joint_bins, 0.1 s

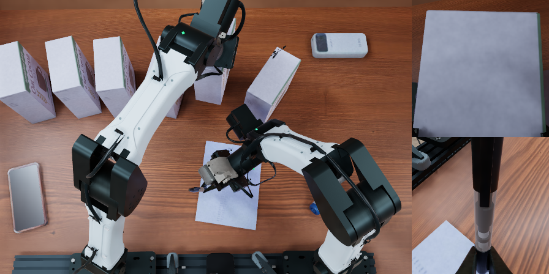R joints 32 109 54 -34 -57 -89, 182 28 64, -43 72 -54, 86 52 1, 10. L joints -31 120 117 -54 -8 -13, 474 7 218, 54 -15 -83, -24 -97 1, 61. Camera 33 26 911, 31 0 -95, -1 -100 -1

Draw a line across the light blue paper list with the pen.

128 134 127 131 128 127 0 128 128 128 128 128 128 53
